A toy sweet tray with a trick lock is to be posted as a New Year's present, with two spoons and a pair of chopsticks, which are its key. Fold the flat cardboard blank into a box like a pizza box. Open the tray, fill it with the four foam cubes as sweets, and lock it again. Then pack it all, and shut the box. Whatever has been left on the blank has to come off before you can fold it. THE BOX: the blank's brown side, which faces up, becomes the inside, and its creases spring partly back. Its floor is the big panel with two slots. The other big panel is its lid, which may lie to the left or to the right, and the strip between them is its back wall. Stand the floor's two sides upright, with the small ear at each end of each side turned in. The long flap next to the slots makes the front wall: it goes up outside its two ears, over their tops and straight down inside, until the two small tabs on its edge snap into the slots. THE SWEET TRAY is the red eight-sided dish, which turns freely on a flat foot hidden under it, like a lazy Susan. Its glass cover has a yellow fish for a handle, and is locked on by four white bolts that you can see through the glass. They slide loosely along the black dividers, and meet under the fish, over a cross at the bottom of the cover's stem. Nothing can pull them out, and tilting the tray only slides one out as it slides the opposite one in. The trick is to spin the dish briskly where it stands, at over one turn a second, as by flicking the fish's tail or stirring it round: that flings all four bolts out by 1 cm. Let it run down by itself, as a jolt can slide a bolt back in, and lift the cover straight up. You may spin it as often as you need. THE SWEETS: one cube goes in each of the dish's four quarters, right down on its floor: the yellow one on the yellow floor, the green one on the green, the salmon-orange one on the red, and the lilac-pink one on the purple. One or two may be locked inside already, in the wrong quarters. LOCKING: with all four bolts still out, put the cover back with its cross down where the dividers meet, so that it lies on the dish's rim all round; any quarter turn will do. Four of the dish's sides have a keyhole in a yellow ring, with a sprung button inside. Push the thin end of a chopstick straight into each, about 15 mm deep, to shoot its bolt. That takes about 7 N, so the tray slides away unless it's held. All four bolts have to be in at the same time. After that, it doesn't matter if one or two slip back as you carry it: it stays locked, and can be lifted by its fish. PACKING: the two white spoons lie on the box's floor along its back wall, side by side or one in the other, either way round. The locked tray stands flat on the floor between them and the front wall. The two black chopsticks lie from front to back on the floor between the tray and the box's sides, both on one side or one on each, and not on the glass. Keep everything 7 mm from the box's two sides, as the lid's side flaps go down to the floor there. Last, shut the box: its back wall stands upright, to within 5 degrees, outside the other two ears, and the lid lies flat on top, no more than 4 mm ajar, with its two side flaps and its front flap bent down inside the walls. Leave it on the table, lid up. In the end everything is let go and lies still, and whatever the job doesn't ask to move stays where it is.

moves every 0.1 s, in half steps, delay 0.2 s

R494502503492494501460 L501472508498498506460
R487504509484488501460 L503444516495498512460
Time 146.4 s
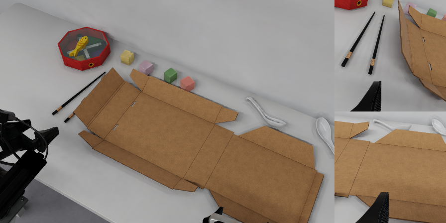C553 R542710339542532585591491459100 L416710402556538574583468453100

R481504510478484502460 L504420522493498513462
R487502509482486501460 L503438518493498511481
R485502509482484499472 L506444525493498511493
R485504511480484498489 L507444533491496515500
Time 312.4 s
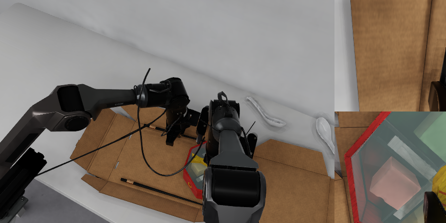C553 R531729381501600498467498406024 L507741414506599512469513406005

L498520498
L498520498
L498518498
L498514498
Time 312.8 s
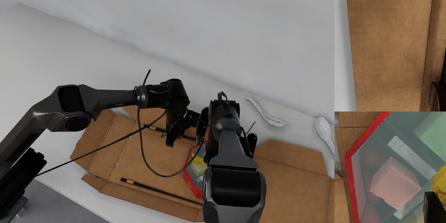C553 R531729381501600498467498406024 L507742414505599512469513406005

L498508500
L498506500
hold
hold
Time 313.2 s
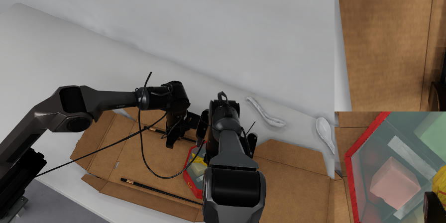C553 R531729381501600498467498406024 L507744414505599512468513406005

hold
hold
hold
L500500500500500502514
L500500500500500502514
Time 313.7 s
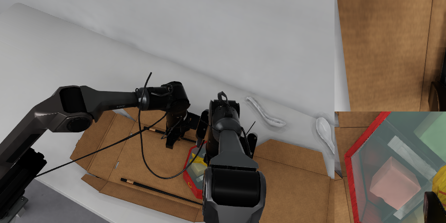C553 R531729381501600498467498406024 L507744414505599512469513406005

L490482501498500502510
L480464500
R486500505500490500490 L453458506
R473500510500478500490 L431452510
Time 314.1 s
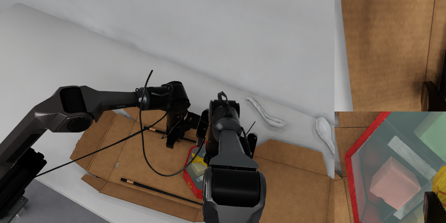C553 R531729381501600498467498406024 L507744414504599512469513406018

R469500511500474500490 L432458516
R465498515500468500490 L442452527497498490500
R464498517500466500490 L447444534493494483500
R466498517500468500490 L455444532492494481500
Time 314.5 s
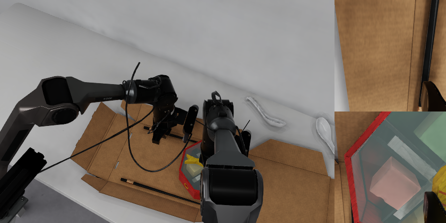C553 R527729382502600498478498402024 L495738415502599511469511406018

R467498515500468500490 L453458540488492477500
R467498513500468500490 L446474544484492473500
R467498511498468500490 L442482547484490473500
R467496511498468500490 L442484549484490471500
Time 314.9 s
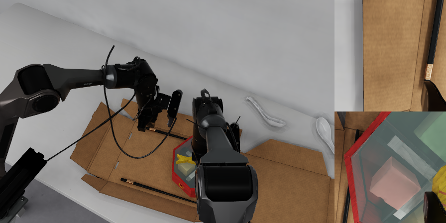C553 R522729384502600499493499400024 L487733421509599506473508404018

R465496511498466500490 L442484551484490471500
R467496509498468500490 L444484550484490471500
R465498509498468500490 L442484549484490471500
R465498509498468500490 L444482548486490471500
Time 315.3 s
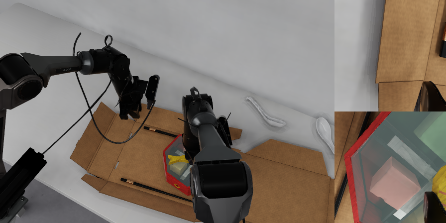C553 R516729387502600500511500401024 L475733429522597496481501402018

R469496509498470500490 L448482544488492473500
R477496506498478500490 L465482531492494479500
R481496506498480500490 L472486524494496481500
R484496505498482500490 L474488520493496483500
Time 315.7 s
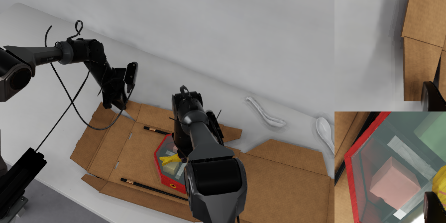C553 R510729388502600500527500404024 L465732437535593490487494401018

R484496505498484500490 L477492516493498485500
R486496503498486500490 L479492514493498487500
R488496503498488500490 L483496509493498489500
R490496503498490500490 L485498507493498491500
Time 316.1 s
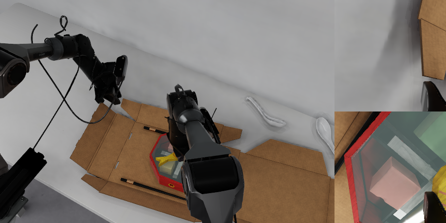C553 R508729389502600500535499406024 L461732441543590489490493401018

R490496503498490500490 L486502505493498491500
R490496501498490500490 L486502505493500491500
R490496501498490500490 L486502505493500491500
R494494501498492500490 L492500501493500493500
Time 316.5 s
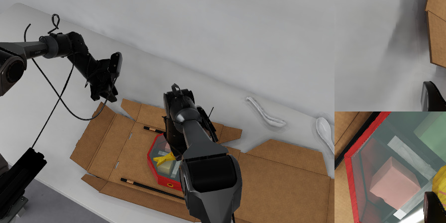C553 R506729390502600500540499408024 L458732443547588488491491401018

R496494502 L496498500494500496500
R498494500 L500496498
R498496500 L500496498
L500496498
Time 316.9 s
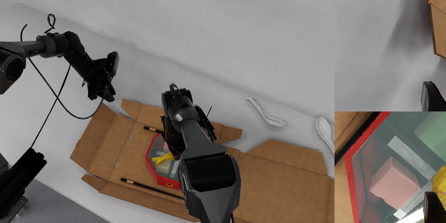C553 R505729390502600500542499409024 L457732443548587487491490401018

R498496500 L502496500
L502496500
hold
hold
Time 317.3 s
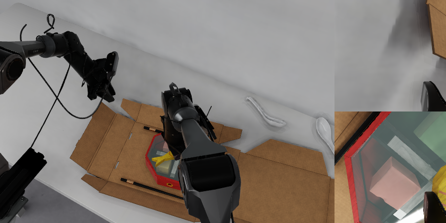C553 R505729390503600500543499410024 L457732443548586486491489401018

hold
hold
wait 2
R498510500 L500500500500500500482
R496520502 L500500500500500500482
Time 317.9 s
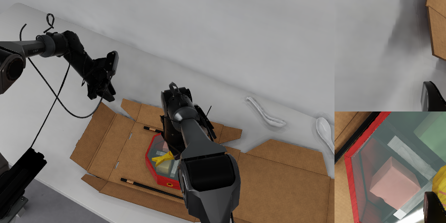C553 R505729390503600499543498410024 L457732443549586485491488401018

R496528502 L500500500500500500495
R496536502
R498528502 L508524497
R500516502 L517546493
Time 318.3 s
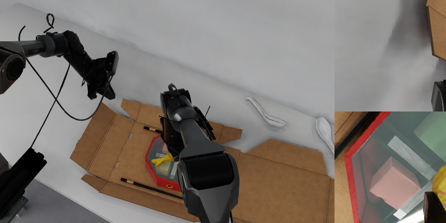C553 R504732389503600498543497410024 L457732443549586485491488401000

R500508502 L529556490
R500506502 L537554485
R500506502 L541532485
R500506500 L540514483
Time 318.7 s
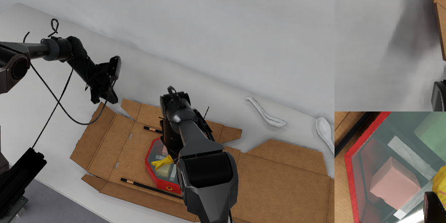C553 R504733390503600498543497410024 L459738443549586485491488401000

R500504500 L527484486
R500504500 L517462491
L519452484
L524448476
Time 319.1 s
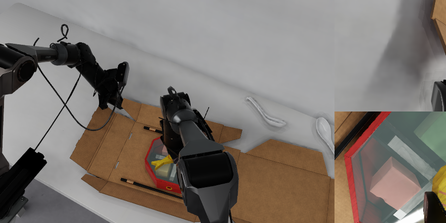C553 R504733390503600499544498410024 L465740440549586485491487401000

L526454472
L518468479
L517476483
L519480486
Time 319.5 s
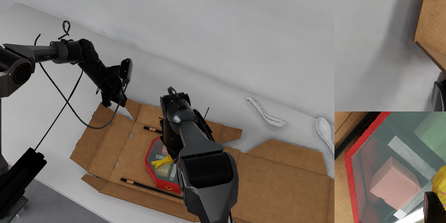C553 R504733390503600499544498410024 L468734438549586485491487401000

L521480486
L519480488
L519480490
L517482489
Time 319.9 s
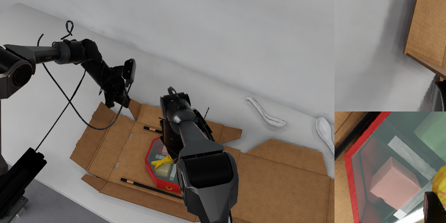C553 R504733390503600499543498410024 L471732435549586484491487401000

L519480490
L515482491
L510484495
L506486499
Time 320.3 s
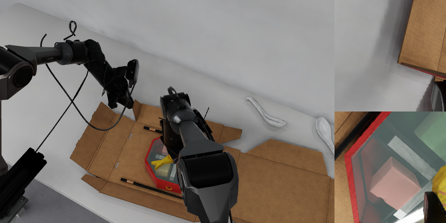C553 R504733390503600499543498410024 L473732434549586484491487401000

L506486499
L506486499
L504488500
L502494502
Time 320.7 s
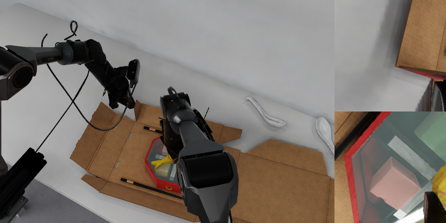C553 R504733390503600499543498410024 L473731434549586485491487401000

hold
hold
hold
R500502500500500500519 L478480504
R500502500500500500519 L453462506
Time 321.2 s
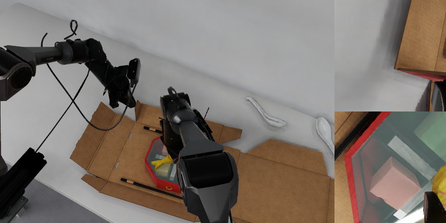C553 R504733390503600499543498410024 L474730434549586485491488401000

R500500500500500500513 L435452505500502500500
L432474474496508504500
R502500496 L437496443496516504500
R502500496 L442510423494520503500
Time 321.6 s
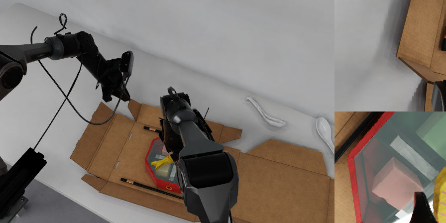C553 R504733390502600500543499410041 L467722435550586487491490401000

R500500496 L461510443496516504500
R506482500500502502500 L465510443496514502500
R511462507502506502500 L461510435496514502500
R513446513502510504500 L454512420496518502500
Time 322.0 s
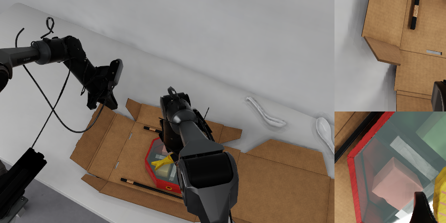C553 R504733390502600500543499410041 L461722425547586482483489402000

R511454511502508504500 L469510441496512500500
R519472518501516506500 L469510441496512500500
R528490526501522508500 L465510435496514500500
R535496535501528512500 L460512422496518502500
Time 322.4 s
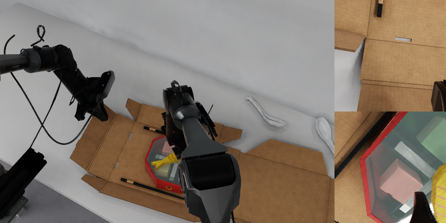C553 R506728393502600502541501409041 L454723415544587478475488404000

R526502524499522508500 L473510442496514500500
R526504524499522510500 L471510439496514500500
R528504528499524510500 L464510431496514502500
R531504535501528512500 L457512418496516502500
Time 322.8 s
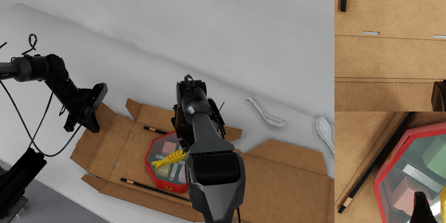C553 R511727398498600504528504404041 L449724405542587474468488406000

R526502524499522510500 L469510439496514502500
R526502524501522510500 L467510439496514502500
R530502531501524510500 L462512431496516502500
R533504537501528512500 L453514416494520501500
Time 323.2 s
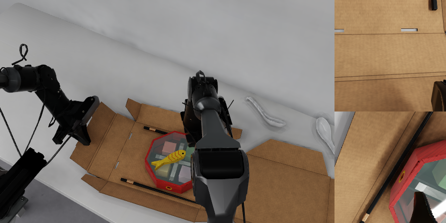C553 R516727403493600506515507401041 L444724395540587472462488408000

R528502526501522508500 L463512437494516503500
R532504527501524510500 L467528441494514503500
R537504535503528512500 L469544439496514504500
R533502535503526512500 L471546443496514502500
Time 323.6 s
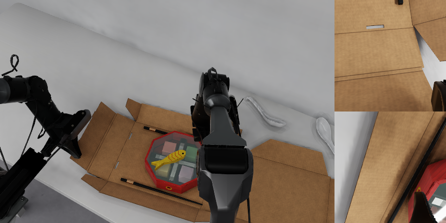C553 R521728407490599508503508400041 L439726386538587468455487411000

R545504542503532514500 L491554463496508500500
R552504548505538516500 L510562479
R556518551503540518500 L526560482
R556532547499540518500 L534550481
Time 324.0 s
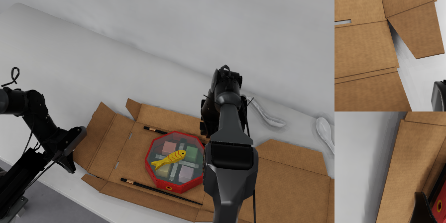C553 R529729415485598514484511402041 L436734378535587465449486415000

R536526529497526512500 L532530481
R515514511497512508500 L529514484
R504502502500504504500 L521488490
R496496502 L514468495
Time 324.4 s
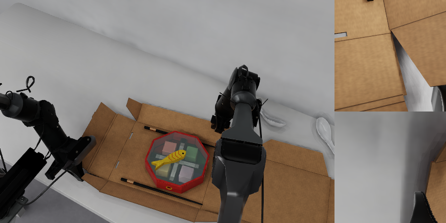C553 R537734420482597516467510406041 L441739376535587465448487415000

R498496502 L520460500
L524462498
L526470498
L514482497
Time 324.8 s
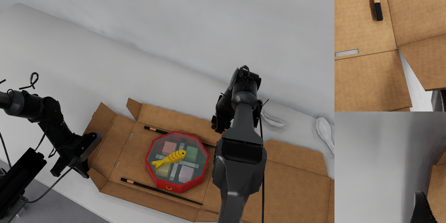C553 R536734420482597517467510406041 L446734377536587466450487415000

L513490493
L513496491
L515496491
L513498491
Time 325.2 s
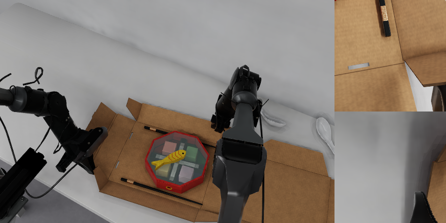C553 R536733421481597517466510406041 L449731377536587465450487415000

L511502491
L511504491496500506500
L511504493496500506500
L506506495496500506500
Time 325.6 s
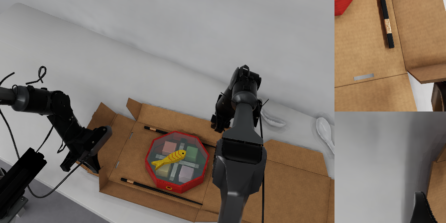C553 R536733420481597517466510406041 L453729377537586466450488415000

L502508496
L496510496
L496510496
L494510496
